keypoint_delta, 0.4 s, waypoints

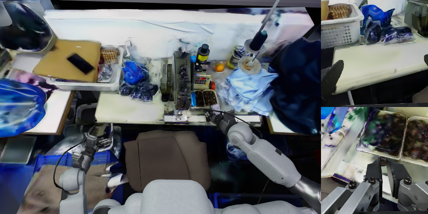R 260 926 476, -26 65 71, 94 0 35, 12. L -290 934 371, 27 28 92, 96 -1 -28, 100. Camera 1089, 1 88 47, 100 -1 0

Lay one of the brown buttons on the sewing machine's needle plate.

R432507455483489498458489495
